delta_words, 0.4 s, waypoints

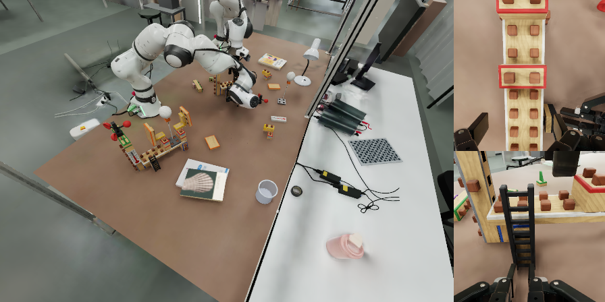R 74 833 1119, -35 50 79, 92 0 40, 19. L 81 729 1217, -1 100 0, 40 1 -92, 83. Camera 860, 5 80 60, 100 -6 0

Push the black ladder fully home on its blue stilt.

R right 0 tipaway 0 close 1 L down 62 near 1 tipaway 0 open 1
